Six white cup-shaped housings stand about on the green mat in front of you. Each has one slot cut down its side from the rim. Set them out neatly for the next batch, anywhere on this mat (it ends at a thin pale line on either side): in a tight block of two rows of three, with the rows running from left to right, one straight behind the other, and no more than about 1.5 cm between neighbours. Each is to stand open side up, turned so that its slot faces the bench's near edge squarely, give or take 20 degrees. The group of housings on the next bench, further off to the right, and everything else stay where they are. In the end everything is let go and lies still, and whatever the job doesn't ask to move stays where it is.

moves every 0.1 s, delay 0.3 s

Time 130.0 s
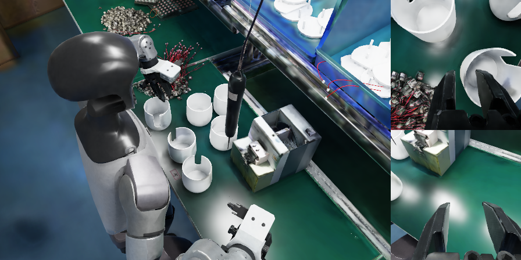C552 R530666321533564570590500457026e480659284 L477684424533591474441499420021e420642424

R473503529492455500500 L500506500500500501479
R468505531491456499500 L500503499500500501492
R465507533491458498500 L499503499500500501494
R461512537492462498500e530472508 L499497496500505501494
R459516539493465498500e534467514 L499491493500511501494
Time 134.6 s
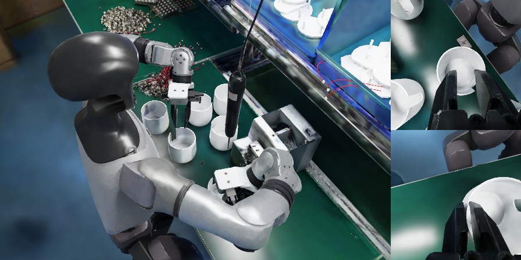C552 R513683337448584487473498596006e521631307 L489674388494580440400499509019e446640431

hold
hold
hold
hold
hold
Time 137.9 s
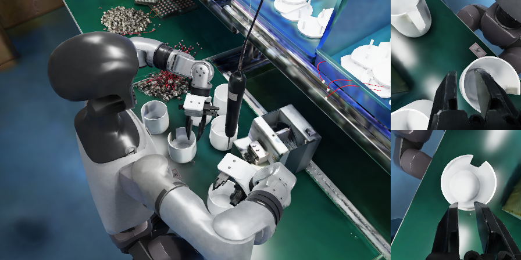C552 R519678343471590532571497571017e511618295 L497678383485577438403500523019e460640429

R507503500485546500500
R508503498480540501500
R505502497480529502500e526501530
R502500496483522503500e520503526
R500497499492511502500 Le501494500
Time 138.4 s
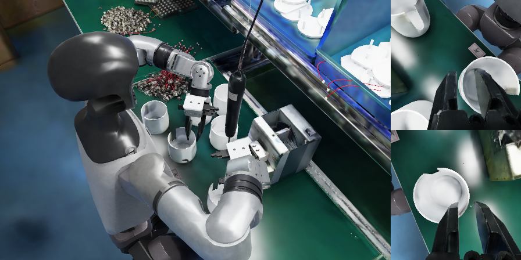C552 R523679348500596528600498507017e511615297 L496678383484576437403499523019e460639429

R501495502498505500500 Le501494500
R501498500
hold
R501499502
R501499502
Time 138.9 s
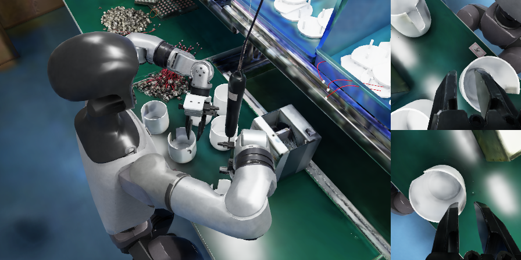C552 R523679346502599513599499489017e517615305 L496678383485576437403499523019e460637429

hold
hold
hold
hold
L501506500
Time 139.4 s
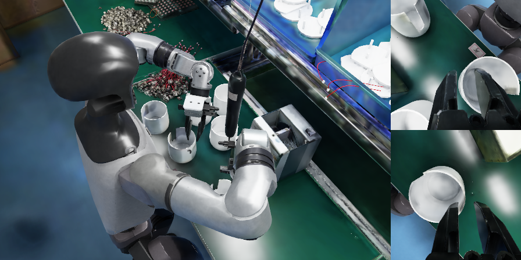C552 R524679347502599514599499488017e517615305 L496678383484576437403499523019e460637429

L501512500
L501520500
L500524500
L500521500
L500516500
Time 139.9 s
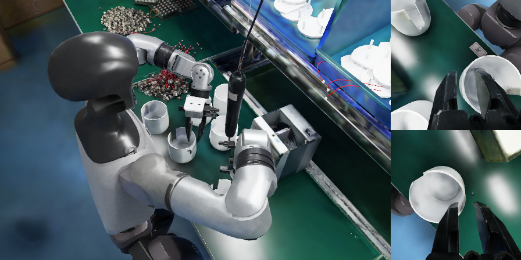C552 R524679347502599514599499488017e517615305 L497681383485576437403499522019e460639429

L500510500501501500481
L499506499501500500481
L499503499501500500493
L499503499501500501493
L497498503501495501493
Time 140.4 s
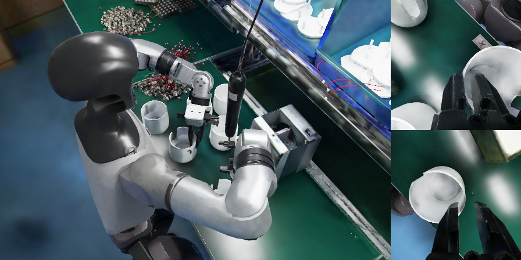C552 R524679347502599514599499488017e517615305 L497687383485576437402499522008e460641428

L496493507501490501493
L492484513500478501493
L490477514499469500493
L489477515498459500493
L489480513498455500493
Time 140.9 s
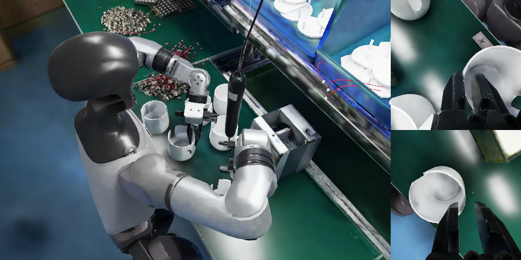C552 R524679347502599514599499488017e517615305 L496685386494578437400499508008e454638429

L489487514498452500493
L488492514498451500493
L486503512498454501493
L484511511498457501493
L485517506497469501493
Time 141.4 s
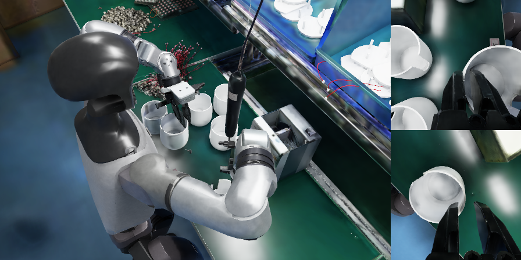C552 R524679347502599514599499488017e517615305 L492678397539577450420501440008e433627428

L488517503497478500493
L494511500498490500493
L496506499499496501493
L498503499
L497503498
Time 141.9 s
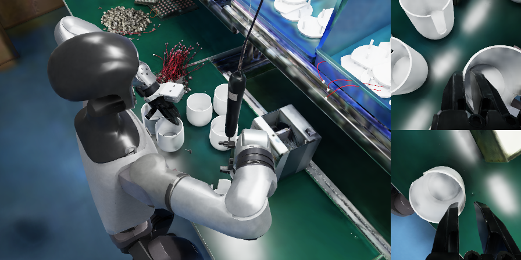C552 R524679347502599514599499488017e517615305 L487682401557577471455500411008e424621423

L497503498
L497503498
L497503498
L498502499
hold
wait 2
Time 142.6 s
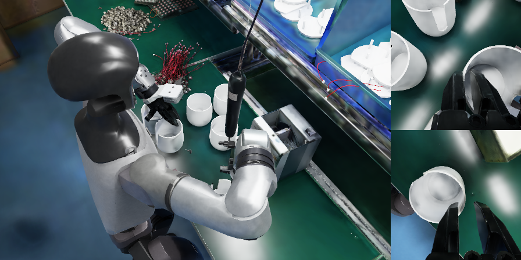C552 R524679347502599514599499488017e517615305 L486683401557577471456499410008e424622423

L498504502
L496507504
L498509504
L499509504
L501507502
L501505502
L501502501501500499514
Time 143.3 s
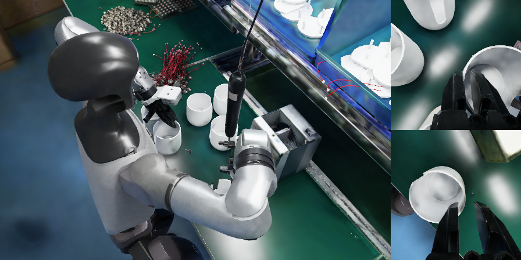C552 R524679347502599514599499488017e517615305 L485686401556578470456498410008e424622423

L501500502501499499513
L501500501500499499510
hold
hold
hold
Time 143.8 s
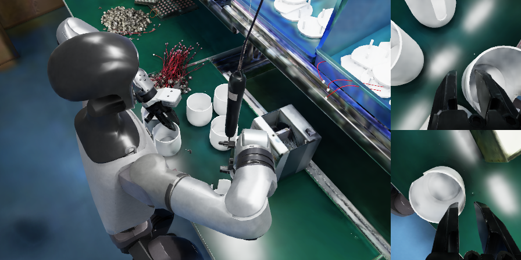C552 R524679347502599514599499488017e517615305 L485688402557577471456499410020e425623424

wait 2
L500499500
L500493500
L500487500
L502482499500502500500
L504481498499503500500
L514480497499510499500
